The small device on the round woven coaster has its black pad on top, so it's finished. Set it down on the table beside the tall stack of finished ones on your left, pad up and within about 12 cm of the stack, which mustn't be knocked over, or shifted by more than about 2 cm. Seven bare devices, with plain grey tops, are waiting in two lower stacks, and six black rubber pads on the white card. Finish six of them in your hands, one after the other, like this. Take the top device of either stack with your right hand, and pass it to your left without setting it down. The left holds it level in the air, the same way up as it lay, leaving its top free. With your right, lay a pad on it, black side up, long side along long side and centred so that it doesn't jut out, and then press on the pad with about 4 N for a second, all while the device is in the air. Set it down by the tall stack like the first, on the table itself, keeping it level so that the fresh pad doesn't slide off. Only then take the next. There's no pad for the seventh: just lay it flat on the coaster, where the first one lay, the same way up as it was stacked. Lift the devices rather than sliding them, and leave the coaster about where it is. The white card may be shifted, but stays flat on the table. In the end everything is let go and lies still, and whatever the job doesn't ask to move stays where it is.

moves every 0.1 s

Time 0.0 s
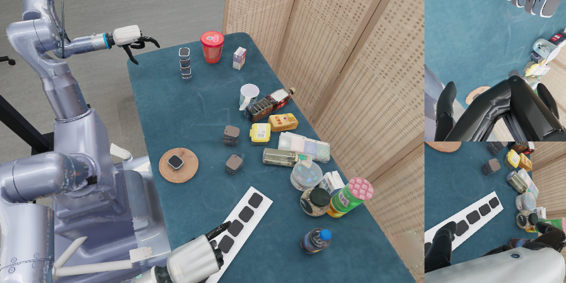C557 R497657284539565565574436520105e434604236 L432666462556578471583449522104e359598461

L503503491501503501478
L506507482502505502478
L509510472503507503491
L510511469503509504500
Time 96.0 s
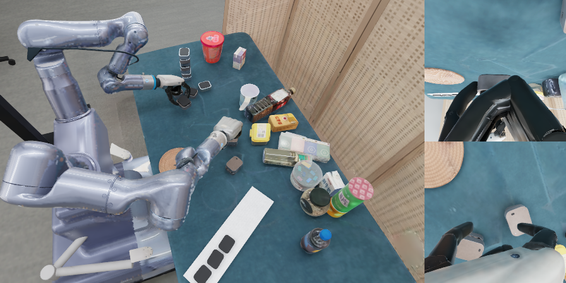C557 R509696380491599513542492590062e478611288 L465701432547572449574500568046e440614423

R502505508497496493500 L480504532500502501490
R503505508496495492500 L480504533
R503505508497495492500 L480504532501502500490e484506528
R503506507497496492500 L480504533e482505529
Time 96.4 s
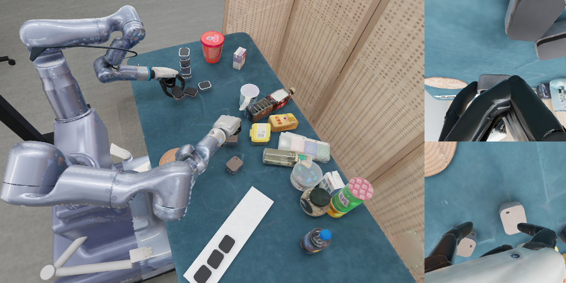C557 R510698382502600507535493593062e479612292 L458703444545572448576499565046e435616432

R502506507496496492500 L480504533500502501490
R501505508497495492500 L480504532
R503505507497495492500 L478505532501502501490
R503506507496495492500 L478506532
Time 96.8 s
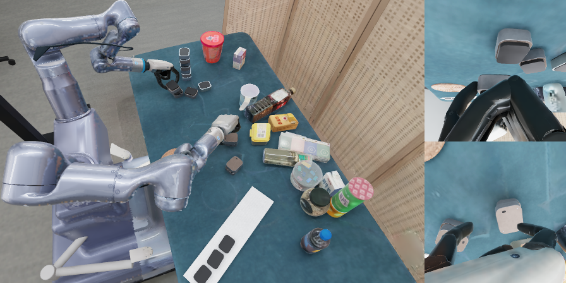C557 R512701385513599502528494596062e478613297 L451704457544572447578499563046e428618441

R502505508496496492500 L479505533501502501490
R502505508497496492500 L480507532
R502505507497496492500 L480509531e478503519
R501503504498497495500 L485508519e484501513
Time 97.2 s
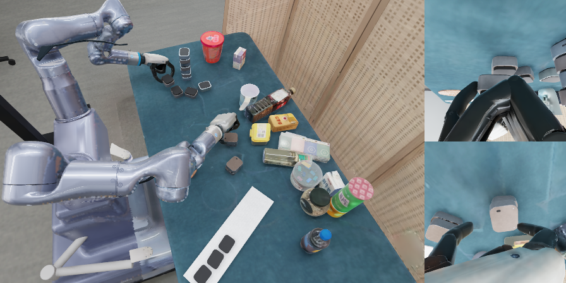C557 R513703387525597498522496597062e478614302 L444706469543573446579499561046e420620448

R500503505499497496500 L489512513
R503503504498497495500 L493517510
R501504505498497495500 L491518510
R500502504499499497500 L494510506
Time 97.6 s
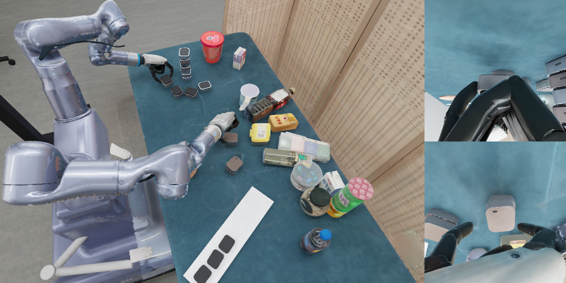C557 R514704388531595497519497598062e477616304 L442711472543573446579499561046e416624449

R500502503499499497500 L496510502
R501501503499498497500 L498511501
R501502503499498497500 L496512501
R500501503499498498500 L497510502
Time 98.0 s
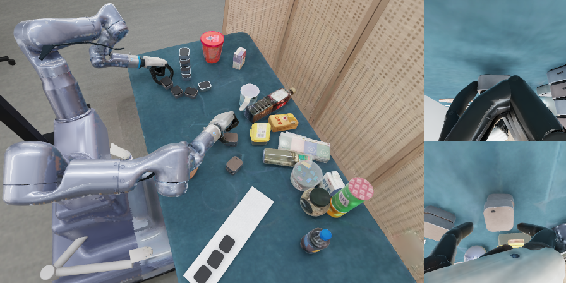C557 R514705389535594496516498599062e477617305 L442714472543573446579499561046e415626449

R499501503499498498500 L497508502
R501501503499499498500 L497508502
R501502503499499497500 L497508502
R500502503499498497500 L497509501
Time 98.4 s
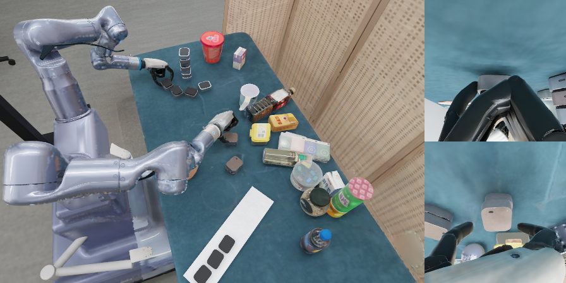C557 R515705390538592495514499599062e477617307 L442717472543573446579499561046e414628449

R499501502 L497506501
L497503502
L497501502
L497502502
L497502502
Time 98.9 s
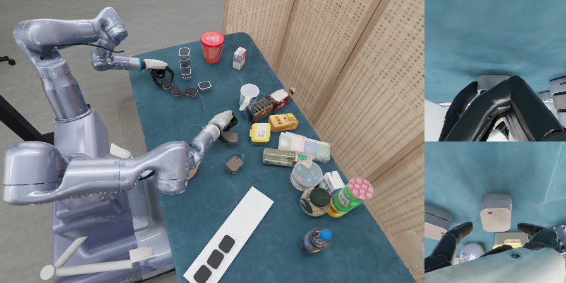C557 R514706390539592495513500599062e477618307 L442718472543573446579499561046e414629449

L498501502
L498501501
hold
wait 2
R500505500499500496500 L500501500500500500523
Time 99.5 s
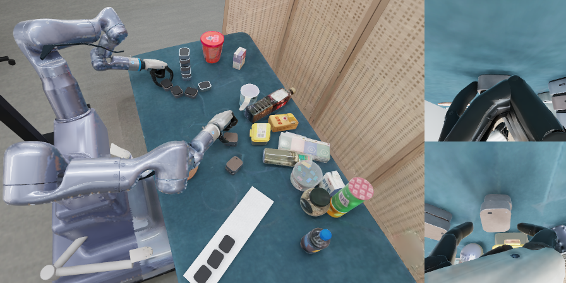C557 R514706390539592495513500599062e477618307 L441718473543573447579499562046e414629449

R500509500499500493500 L500501500500500500523
R498512501499501493500 L500491500500500500510
R499512500499501493500 L500480500499500501505
R499511500500501496500 L504472493
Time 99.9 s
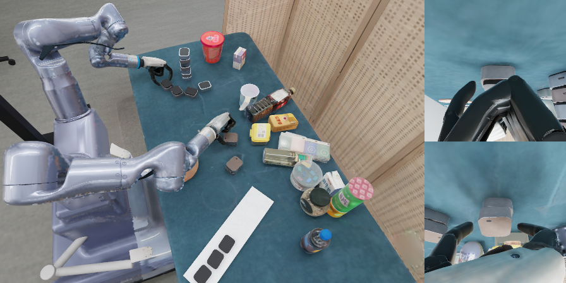C557 R514710391549587493513500599062e474623310 L440713472542573446578501562055e416625449

R499509500 L506471485
R500506499 L507479475500506499500
R500505499 L508484471501511499500
R500503499500500500460 L508490467500515499500
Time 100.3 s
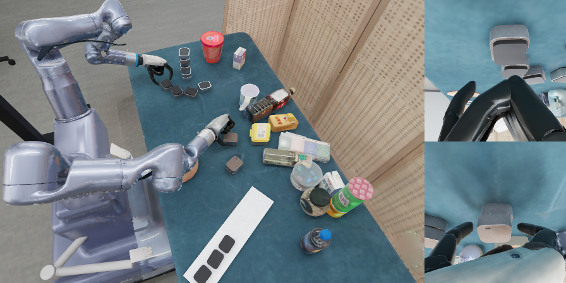C557 R514712391550586493514500599055e473626311 L442705463537573443584500554055e420620448

R500502499500500500460 L508492465499517499500e504497498
R500501499500500500483 L508494465500518500500e505496497
R500501498500500500486 L509494466500517500500
R500492498500500500486 L510494466499518499500
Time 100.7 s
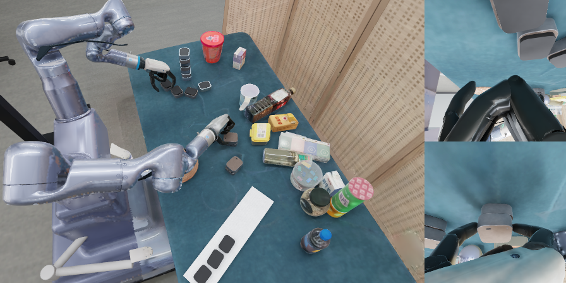C557 R514712391550586493513500599046e473625310 L445703449522573436595500532055e423619446

R499484498500501501486 L510495465499518500500
R494479495501496500490 L512495467500518500500
R486478492501491500490 L513495466500518500500
R481485486500488499490 L514496467500518500500e512489490
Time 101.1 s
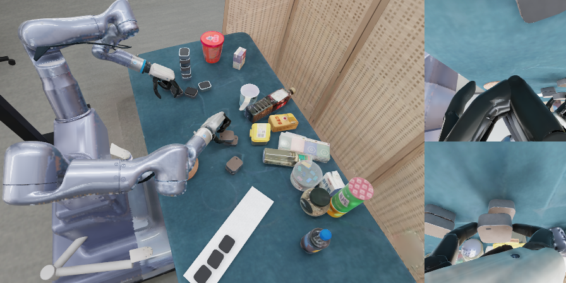C557 R510706389549587497507500600046e476619306 L449702437507573432599500511055e428618441

R479488485500487499490 L516495467500518499500e512488489
R477492484500486499490 L516495469499517499500
R477493485500485499490 L516495468500518500500
R476494485500485499490 L515496469500518501500
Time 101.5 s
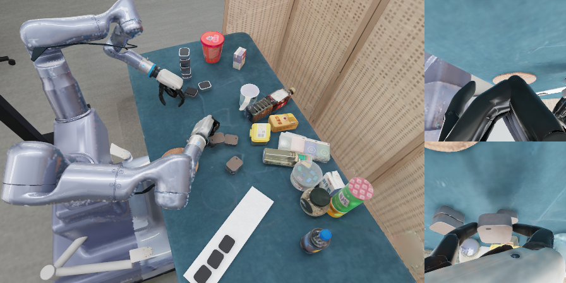C557 R500702383548587507487500599046e478614298 L455700425491573433599500486055e433614435

R476493485500485498490 L516495468500518500500
R476492486500485499490 L515496469500517500500
R476492486500485499490 L515496468500518500500
R476492486500485498490 L515496469500518501500
